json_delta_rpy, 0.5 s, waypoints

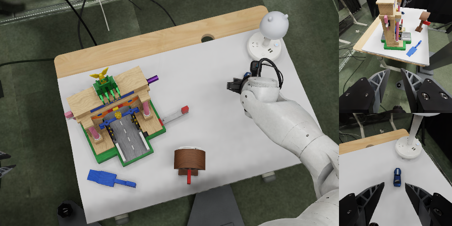R 476 -403 102, 49 -20 -85, -35 -94 1, 50. L 390 328 222, 15 -60 -78, -97 -24 0, 26. Camera 83 -37 1230, 31 -8 -95, -26 -96 0

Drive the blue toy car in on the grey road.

{"right": {"position": {"x": 11.5, "y": -16.0, "z": -25.1}, "rotation": {"roll": 1.6, "pitch": 1.8, "yaw": -4.0}, "grip": 0.63}, "left": {"position": {"x": 0.0, "y": 0.2, "z": 0.1}, "grip": 0.34}}
